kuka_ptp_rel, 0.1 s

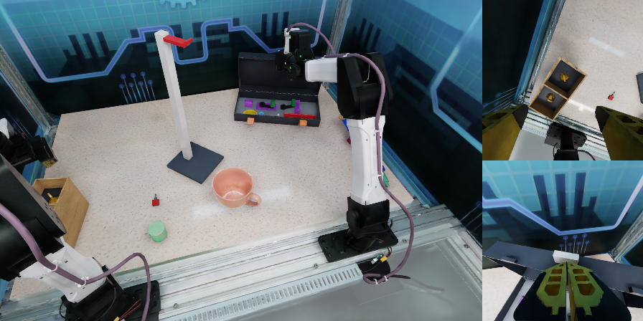R joints 1 124 95 11 7 3, 641 -324 201, 94 -12 -32, -13 -99 -1, 0. L joints 28 83 86 -78 2 5, 261 435 228, 23 10 -97, 37 -93 0, 93. Camera -225 73 694, 64 -17 -75, -26 -96 0

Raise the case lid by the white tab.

R: PTP_REL {A1 -0.14, A2 0.97, A3 1.44, A4 -0.43, A5 -0.14, A6 -0.05}
